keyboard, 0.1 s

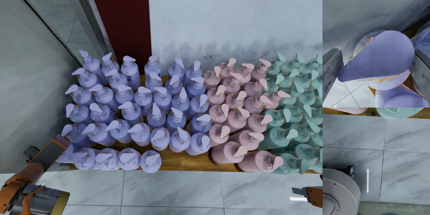R 475 520 -70, -4 100 2, 100 4 3, 84. L -361 536 39, -40 86 30, 59 -1 81, 48. Camera 750, 2 93 36, 100 -2 0

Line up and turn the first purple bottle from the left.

L> r5 w2 q4 x7
